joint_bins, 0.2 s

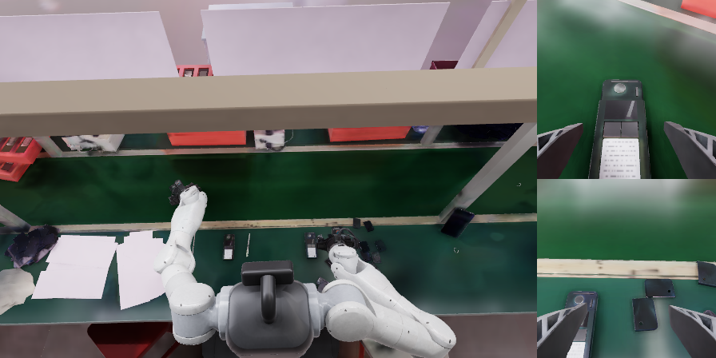R joints -124 -29 89 -138 76 28 -47, 346 -253 105, 70 1 -71, 2 -100 0, 71. L joints 43 -62 -45 -44 -78 15 45, 632 426 29, 59 47 -66, 63 -78 0, 71. Camera -172 -14 1354, 55 1 -84, -2 -100 -2

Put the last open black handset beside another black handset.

128 128 128 128 128 128 128 229 120 119 131 155 132 125 111 230
